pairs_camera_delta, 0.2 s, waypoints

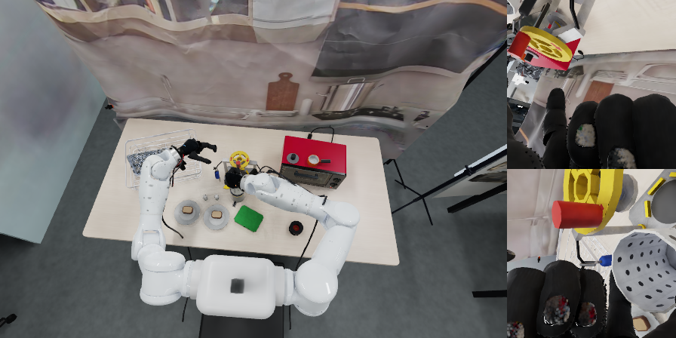R -79 34 1213, 16 -2 99, 95 29 -15, 62, tips -30 -110 198, -22 -201 197, -4 -127 90, 6 -125 86, 10 -126 69. L -195 -58 1160, 77 51 39, 32 -83 45, 44, tips -36 131 192, -29 182 186, -11 134 94, -1 132 79, 10 126 67. Camera 1305, 1 -46 -89

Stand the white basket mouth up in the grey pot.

R: position x=-1 y=+3 z=+6 rotation rx=+0.0 ry=+0.0 rz=-0.1 grip=-43 thumb thumb_x=+0 thumb_y=+0 thumb_z=+0 index index_x=+0 index_y=+0 index_z=+0 | L: rotation rx=+0.1 ry=+0.0 rz=+0.0 grip=-2 thumb thumb_x=+0 thumb_y=+0 thumb_z=+0 index index_x=+0 index_y=+0 index_z=+0
